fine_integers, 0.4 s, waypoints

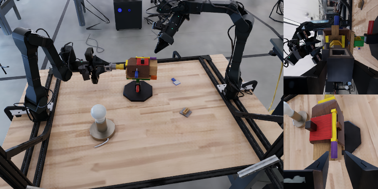R 154 -101 227, -24 60 -77, 91 -15 -40, 22. L 157 142 160, -20 -98 2, 3 -3 -100, 31. Camera -659 95 726, 72 -11 -69, -15 -99 0
15394,-10063,22719,-19671,-14738,-2319,2204,15687,14201,16005,-2501,-21080,21567,3073

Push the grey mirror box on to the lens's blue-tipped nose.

15403,-10033,22703,-19730,-14887,-2320,2202,15571,13776,16001,-2507,-21104,21601,0
